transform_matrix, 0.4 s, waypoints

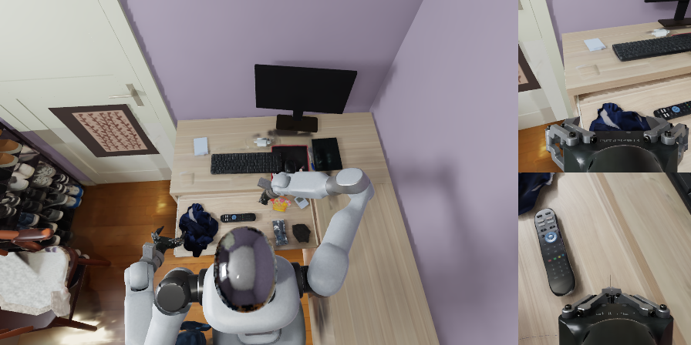R 471 -49 52, 13 35 -93, 92 -38 -1, 1. L 300 344 217, 78 -20 -59, -27 -96 -2, 102. Camera -112 -31 1473, 47 -2 -88, -6 -100 -1
right matrix: 0.359 0.924 0.130 0.471 0.856 -0.381 0.350 -0.049 0.373 -0.014 -0.928 0.052; gripper: 0.001
left matrix: 0.563 -0.265 0.783 0.300 -0.174 -0.964 -0.202 0.344 0.808 -0.022 -0.589 0.217; gripper: 0.102

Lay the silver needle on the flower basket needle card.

right matrix: 0.578 0.784 0.228 0.466 0.725 -0.621 0.299 -0.104 0.375 -0.008 -0.927 0.053; gripper: 0.000
